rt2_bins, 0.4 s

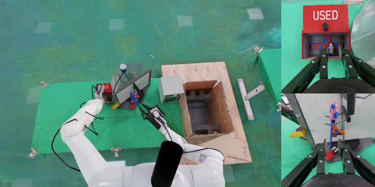R 482 51 172, 76 60 -24, 58 -80 -18, 27. L 589 338 110, 50 1 -87, 3 -100 0, 25. Camera 53 59 1468, 38 0 -93, -2 -100 -1

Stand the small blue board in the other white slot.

0 133 134 129 128 132 126 182 128 128 128 128 128 128 186
